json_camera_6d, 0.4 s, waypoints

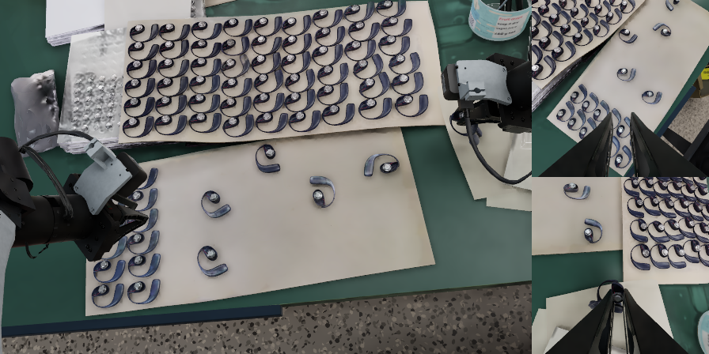R 294 -90 722, -41 26 87, -4 -96 26, 15. L -187 51 693, 53 1 85, 66 62 -42, 25. Camera 732, -20 -39 -90
{"right": {"position": [0.294, -0.090, 0.722], "rotation": [-0.909, -0.073, -0.410, -0.042, -0.964, 0.264], "gripper": 0.015}, "left": {"position": [-0.187, 0.051, 0.693], "rotation": [0.531, -0.781, -0.329, 0.658, 0.625, -0.420], "gripper": 0.025}}

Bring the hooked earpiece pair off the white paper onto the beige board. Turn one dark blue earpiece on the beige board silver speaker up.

{"right": {"position": [0.281, -0.102, 0.701], "rotation": [-0.854, -0.099, -0.510, 0.016, -0.986, 0.164], "gripper": 0.011}, "left": {"position": [-0.187, 0.048, 0.686], "rotation": [0.553, -0.700, -0.453, 0.551, 0.714, -0.432], "gripper": 0.024}}
